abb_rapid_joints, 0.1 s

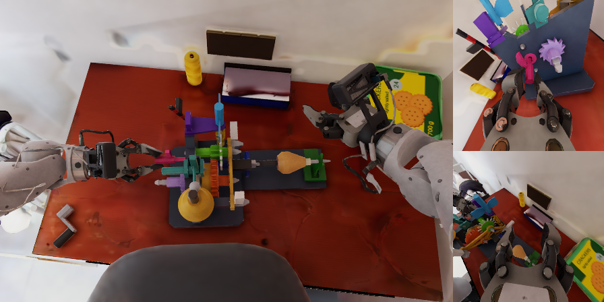R joints 87 -79 -103 -120 44 -31 -32, 491 -198 291, 73 58 -36, 62 -78 0, 58. L joints -21 -38 49 -87 50 -18 61, 430 128 131, 9 -99 -11, -90 -4 -44, 16. Camera 167 -24 852, 37 0 -93, 0 -100 0
T_ROB_R: MoveAbsJ [87.3,-79.0,-103.0,-119.8,43.8,-31.0,-31.8], vmax, fine, tool0;
T_ROB_R: g_MoveTo 58.4;
T_ROB_L: MoveAbsJ [-20.5,-38.0,49.4,-86.6,50.1,-17.6,60.8], vmax, fine, tool0;
T_ROB_L: g_MoveTo 16.5;

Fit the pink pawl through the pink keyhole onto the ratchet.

T_ROB_R: g_MoveTo 58.7;
T_ROB_L: MoveAbsJ [-20.5,-38.5,49.1,-87.3,49.6,-17.1,59.9], vmax, fine, tool0;
T_ROB_L: g_MoveTo 0.0;
